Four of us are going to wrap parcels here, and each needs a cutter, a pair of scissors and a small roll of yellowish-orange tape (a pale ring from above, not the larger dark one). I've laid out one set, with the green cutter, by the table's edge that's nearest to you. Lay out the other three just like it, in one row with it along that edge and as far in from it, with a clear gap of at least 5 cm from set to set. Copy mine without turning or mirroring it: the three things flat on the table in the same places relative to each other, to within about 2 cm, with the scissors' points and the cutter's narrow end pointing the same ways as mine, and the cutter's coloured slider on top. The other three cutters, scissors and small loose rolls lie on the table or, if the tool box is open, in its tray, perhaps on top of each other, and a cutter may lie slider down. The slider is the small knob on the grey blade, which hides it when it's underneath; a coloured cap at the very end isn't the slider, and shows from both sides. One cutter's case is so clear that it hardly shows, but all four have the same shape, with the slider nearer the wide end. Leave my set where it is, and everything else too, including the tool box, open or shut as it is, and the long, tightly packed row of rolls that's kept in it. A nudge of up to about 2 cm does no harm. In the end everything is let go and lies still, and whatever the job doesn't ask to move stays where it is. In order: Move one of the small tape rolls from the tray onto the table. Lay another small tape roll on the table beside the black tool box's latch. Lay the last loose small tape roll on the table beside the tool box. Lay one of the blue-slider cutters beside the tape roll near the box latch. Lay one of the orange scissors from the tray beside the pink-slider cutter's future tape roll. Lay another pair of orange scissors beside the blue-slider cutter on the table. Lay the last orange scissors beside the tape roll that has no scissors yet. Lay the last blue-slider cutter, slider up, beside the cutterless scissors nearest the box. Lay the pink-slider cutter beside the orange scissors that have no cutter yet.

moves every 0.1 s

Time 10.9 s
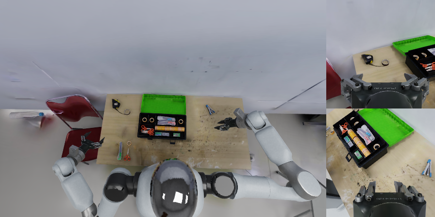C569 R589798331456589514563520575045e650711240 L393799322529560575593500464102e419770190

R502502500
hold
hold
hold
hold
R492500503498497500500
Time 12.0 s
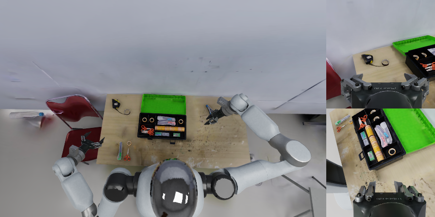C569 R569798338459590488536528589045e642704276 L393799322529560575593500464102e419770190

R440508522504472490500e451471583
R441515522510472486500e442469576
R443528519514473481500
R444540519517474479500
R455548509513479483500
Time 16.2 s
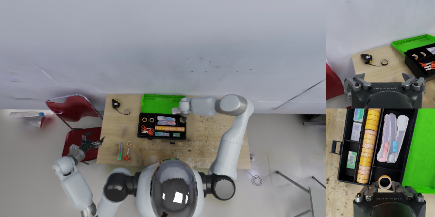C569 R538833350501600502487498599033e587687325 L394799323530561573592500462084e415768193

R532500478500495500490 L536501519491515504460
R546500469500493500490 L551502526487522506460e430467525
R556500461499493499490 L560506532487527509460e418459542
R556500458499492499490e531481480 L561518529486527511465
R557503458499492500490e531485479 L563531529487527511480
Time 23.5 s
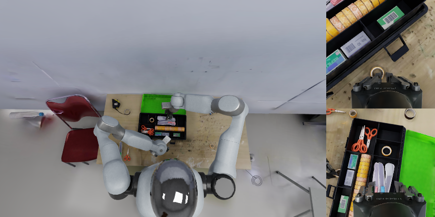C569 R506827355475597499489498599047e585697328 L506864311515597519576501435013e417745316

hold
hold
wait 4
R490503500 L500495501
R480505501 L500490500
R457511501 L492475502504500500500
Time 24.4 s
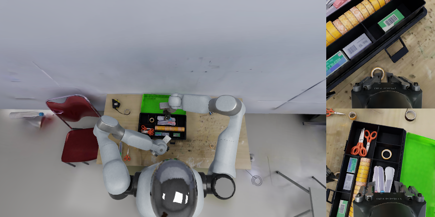C569 R500829355475597499489499599047e581699329 L506861312515597521576502435014e415743315

R443515503 L484465503508500500500
R449513501 L467457503514501500500
R466509503 L453455502519501500500e449485469
R485504505 L442455500517500500500e438480454
R494501502 L441456497514500500500
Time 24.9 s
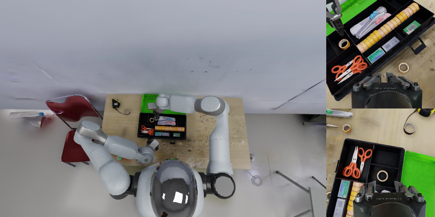C569 R483833356475597499489499599047e567706332 L484839318515587548576520439014e393733302

L439462502507500500500
L439471501
L438483507494500500500e451456407
L437494505487500500500e466469407
L437506512483498499500
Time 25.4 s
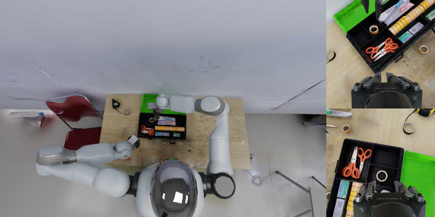C569 R483833356475597499489498599047e567706332 L454831320517591537575513435014e368713267

L440515515482498500500
L453517513486498501500
L467514511491498501500
L485508504496500500500
L493503504
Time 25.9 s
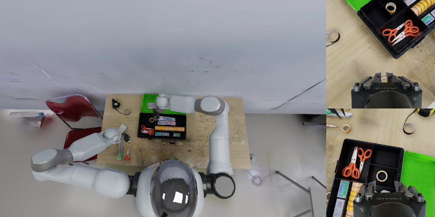C569 R483833356475597499489499599047e567707332 L438837324516597520576501435014e367711262

hold
hold
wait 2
R494506496
R489513493500502500500
R490525491
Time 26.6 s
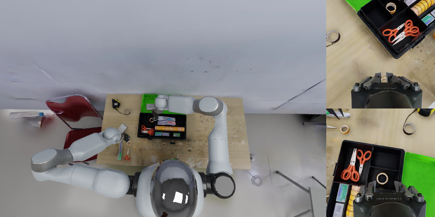C569 R480836355475597499491498600047e565709332 L438837324516597520576501435014e367711262

R493532493
R498528497
R500520498
R500511501
R499507500
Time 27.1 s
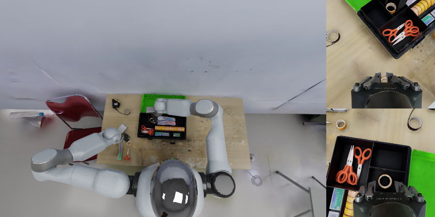C569 R480846354475597499491498600047e563717332 L438837324516597520576501435014e367711262

R499503499500500500460
R499501499500500500460
R499500499500500500464
R499500499500500500468
R499494499500500500468
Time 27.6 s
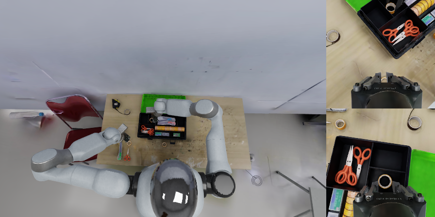C569 R479847354476597499491498600033e563717331 L438837324516597520576501435014e367711262

R499488499500500500468
R500475500
R501465501
R500469501e504472500
R499478501e500478500
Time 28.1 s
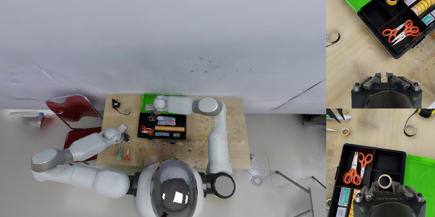C569 R479835354475597499492498600033e565709332 L438837324516597520576501435014e367711262

R502491500
R501497499
R501500499
hold
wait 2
R509494495500501500490
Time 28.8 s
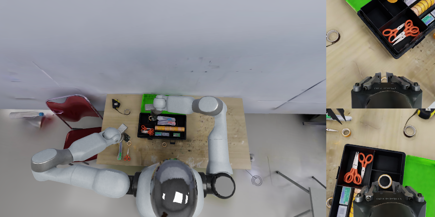C569 R479833354476597500491498600033e567706331 L438837324516597520576501435014e367711262

R517488491500502500490
R534481480499504500490
R547478471499506501490
R557486463499506501490
R558494459499506500490e549473485
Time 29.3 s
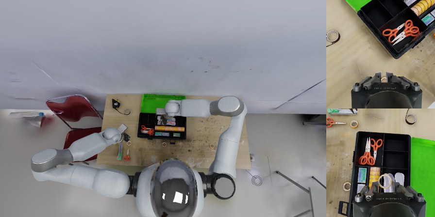C569 R499826342475597502501498600033e588698327 L438837324516597520576501435014e367711262

R560499457499507500490e543472482
R562499461500506499490
R563500460499507500490
R560500459499507501490
R560500459499507500490e541479469
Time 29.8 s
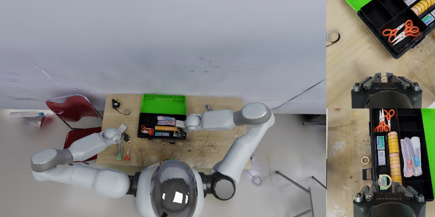C569 R529826323476597505514498599033e611690314 L438837324516597520576501435014e367711262

R560501459499507500490e536477467
R555510465499507500490
R548521468499507500490
R529534479499504500490
R515544486e497530512
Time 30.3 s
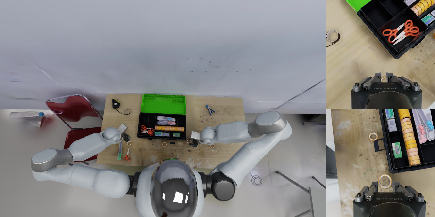C569 R549836309476597507522498597033e623691304 L438837324516597520576501435014e367711262

R506549495
R504550498
R500548500
R500546501
R499534500
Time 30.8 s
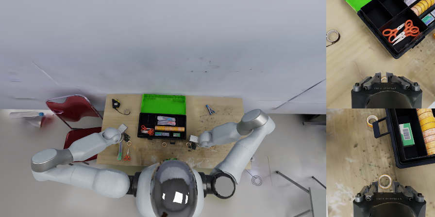C569 R551858307477597506523499597033e617708312 L438837324516597520576501435014e367711262

R500522500
R498511502
R499507502
R498503502501501501515
R498502501501501501515e490498507
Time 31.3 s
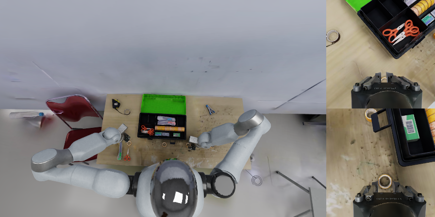C569 R551863308476597507524499597038e615713314 L438837324516597520576501435014e367711262

R498501500500500500513e490496507
R500500500500499499505
hold
R499499502
hold
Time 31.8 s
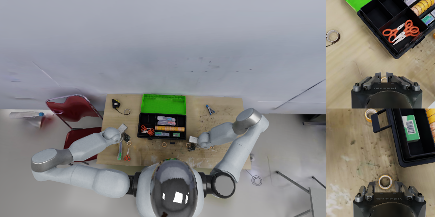C569 R551864308477597507523499597047e613712315 L438837324516597520576501435014e367711263

hold
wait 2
R500495500 L508494504499502501517
R500489500 L515489508498504501517
R501476499 L534488519498510502512
R501465498 L545493524497514504500
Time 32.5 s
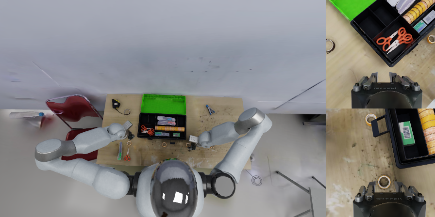C569 R550857308477597507523498597047e615706314 L448834328516598516570500428030e373706277

R500457498500500500480 L554496530497518505500
R500455498500500500480 L553500532497518505500
R500454499499500501485 L555501533497518505500
R500454502 L555499536498517505500e576476570
R498460517500497501500 L556499537499517506500e583476560
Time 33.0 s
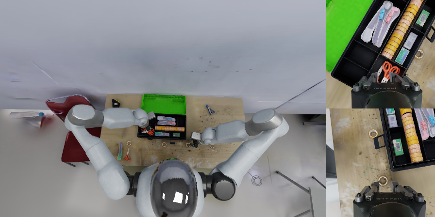C569 R550835309475597506522500598028e620688306 L478833341511599506543500410030e405696316

R495465529501494502500 L554500537499517506500
R493478547502491503500e496483497 L553500535499516505500
R491488557502490504500e491495506 L551500536500515505500e580490525
R494496549502493503500 L536500527500511504500e564489515
R497500533502496501500 L522499521501507503500
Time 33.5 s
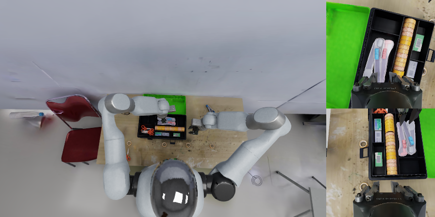C569 R547827328470595504508499600028e618681306 L503833354504600502519501402030e441690329

R499502513 L506500512501502502500
R500501504 L503501503
hold
Le504497500
Le504497500
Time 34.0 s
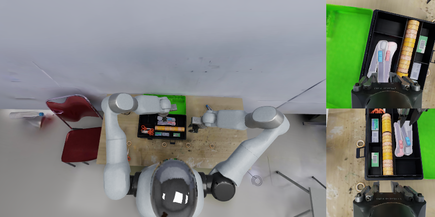C569 R548827331470595504508498600028e616681307 L504834356504600502518501402030e445690329

hold
hold
hold
L501504502
L502509505
L501518504
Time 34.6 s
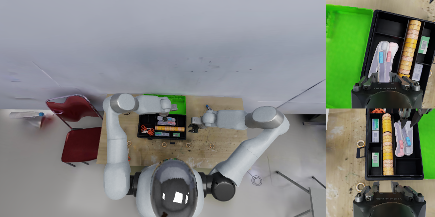C569 R547827331470595504508498600028e616682307 L505836357503600502518501402030e447692330

L500525502e514514504
L499522500e513510503
L499514501
L499508503
L500507501
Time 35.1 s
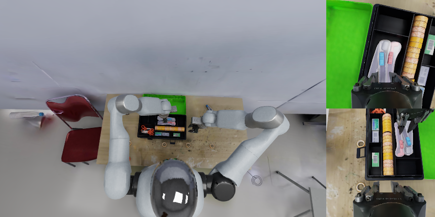C569 R547827331470595504507498600028e616682307 L505844357503600502518501402030e450696331

L500504501500501500470
L500501501500501500470
L500500501500500500474
L500500501500500500474
L500495501500500500474
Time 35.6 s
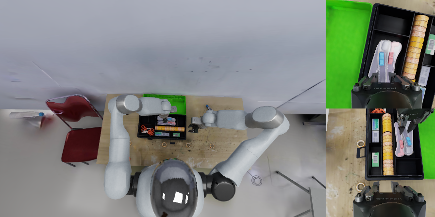C569 R547827331470595504507498600028e616682307 L505844357503600502517501402026e450696331

L499490500
L500479500
L500472499
L502475500
L501483498
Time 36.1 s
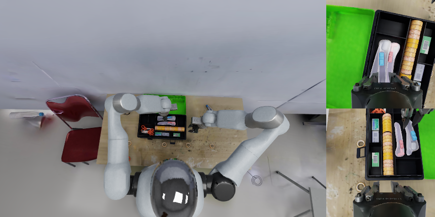C569 R547827331470595504507498600028e616682307 L505835357503600502517502401026e449689330

L500492497e503490498
L501497499e504494499
hold
hold
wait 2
L499494495497504500490
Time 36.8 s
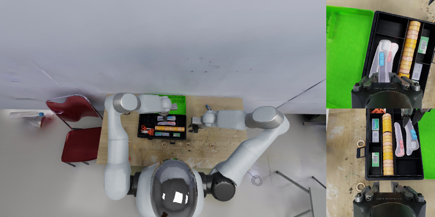C569 R547827331470595504507498600028e616682307 L505833356503600501516500401026e450687329

L498487490495508500490
L495481484491516499490
L493479474487523498490
L490487471486527496490
L490495471487528495490e485511502
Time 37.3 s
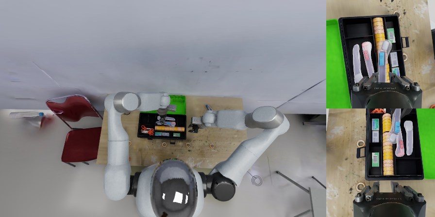C569 R547827331470595504507498600028e616682307 L501826343503598479478480404026e451681327

L489500468489528494490e475519504
L495499466490527491490
L495498465494527491490
L493500465497527491490e474508498
L491500464501528491490e467507496
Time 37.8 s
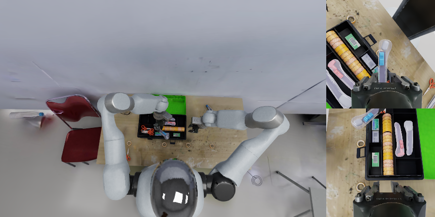C569 R547827331470595504507498600028e616682307 L496826329501595468436476427026e442686328

L495499462503528490490
L496497460507529491490
L493498461510528493490e480491492
L491500458512529495490e481495493
L495500458514529495490
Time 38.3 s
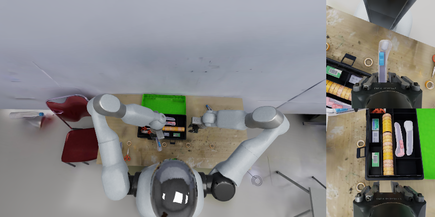C569 R547827331470595504507498600028e616682307 L491827312501599486404497471026e432684326

L495509461513527497490
L492520465512523499490e512516509
L494534476507514500490e506539513
L497542482502506500490
L499547496
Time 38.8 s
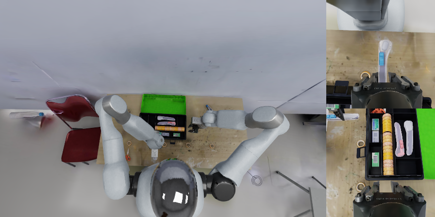C569 R547827331470595504507498600028e616682307 L488841300501600500400501499026e437696329

L500548501e497552506
L499546503e490554501
L500544502
L502532503
L500521504e492525496
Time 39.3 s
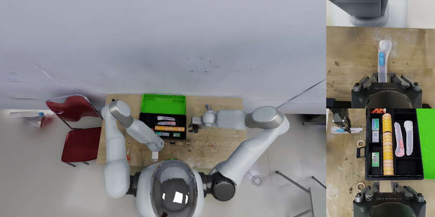C569 R547827331470595504507498600028e616682307 L488861300501600501400501499026e437716330

L500511504e486519495
L501507501
L503503502500500499515
L502501502500500499515
L502500502500500499514e493505497
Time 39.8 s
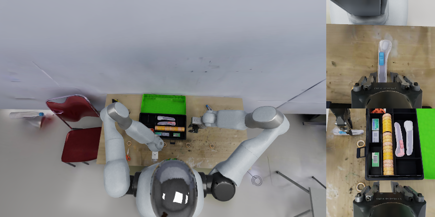C569 R547827331470595504507498600028e616682307 L488864300501600501400501499036e434720329

L501500501500500500505e493505497
hold
L502500501
L501500502
L500499501
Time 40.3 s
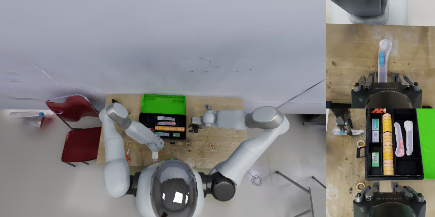C569 R547827331470595504507498600028e616682307 L488864300501600500400501499040e432722329

L500499501
hold
hold
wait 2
R492501500 L500494499
R484501500 L500488499
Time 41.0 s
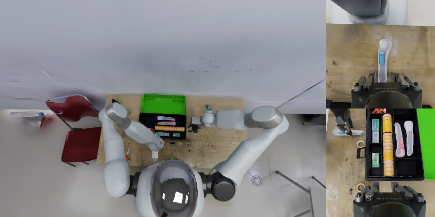C569 R546827330470595504508499600028e615682308 L488862300501600501400501499040e430720328

R464502499 L496473498499494500500
R449504499 L491461496499489500500e467482490
R437505497 L483454493497481500486e450481481
R434505497 L477452488495474500486
R432505497e458522525 L473451493494469500490
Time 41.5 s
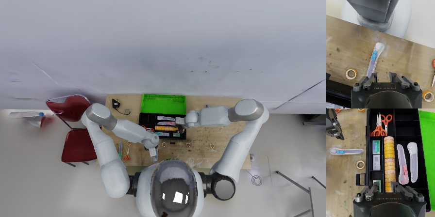C569 R519830331470595504508499600028e600689320 L479842298500600495406498467028e410711320

R433505498e456522523 L473452497494469499500
R432505498 L471462507495468498500e438488447
R432505498 L471471512496468498500e445496444
R436505498 L470485522495468498500
R440505499 L470494531495468497500
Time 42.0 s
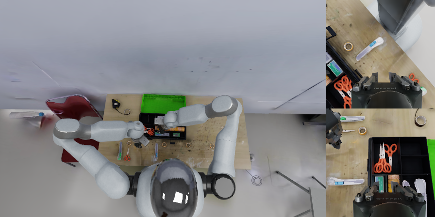C569 R488832330470595503507499600028e578699329 L465827304509599486438494421027e384706298

R456503501 L466500543496467497500
R470501501 L465501549497467497500
R487500503 L466501553498468496500e486510475
R495500501 L467501554498469496500e491511481
L474501541498478497500
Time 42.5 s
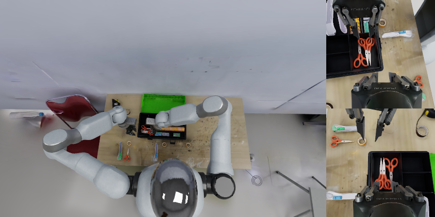C569 R477833331469595504507498600028e569703331 L451827328523597488487491401027e375709285

L481501529499486499500
L492501512499493499500
L496501505
hold
hold
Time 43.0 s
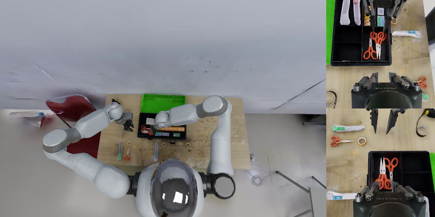C569 R477833331470595504507498600028e569703331 L448827334525596490496490401027e375710284

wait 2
R493504500
R487508500
R487519499
R493528500
R499527500
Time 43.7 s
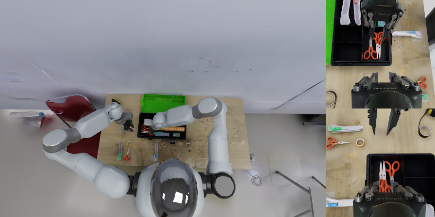C569 R473841331469595504508498600028e565709332 L448827334525596490496490401027e375710284

R501520499
R500511500
R500508499
R500504500500499500473
R500502499500499500473
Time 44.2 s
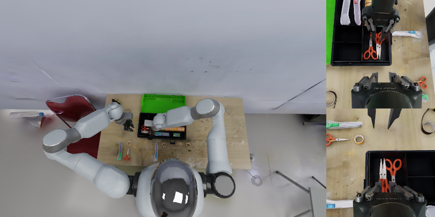C569 R473845331470595504507499600019e563712332 L448827334525596490496490401027e375710284

R500501500500499500482
R500500500500500500482
R500495500500500500482
R500489499
R500477500
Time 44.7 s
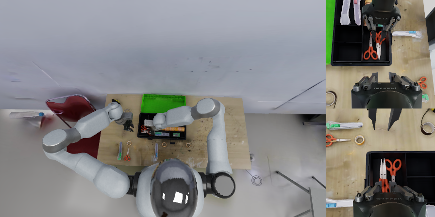C569 R473843331470595503507499600019e564710332 L448827334525596490496490401027e375710284

R499468500
R499472501
R499480500
R501491499
R500496499
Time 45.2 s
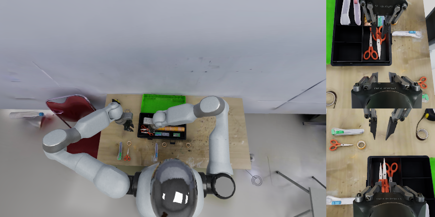C569 R473833331470595504507499600019e566704331 L448827334525596490496490401027e375710284

hold
hold
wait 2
R508493497500503500490
R516488494500506500490
R535482487500512500490
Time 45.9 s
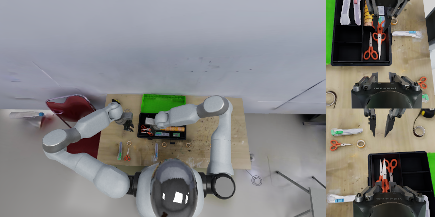C569 R476831330470595505512498599019e570702331 L448827334525596490496490401027e375710284

R550479481500517499490
R560486474499520499490e549483489
R561494472499520500490e546487487
R567501472499521499490
R567501472498522499490
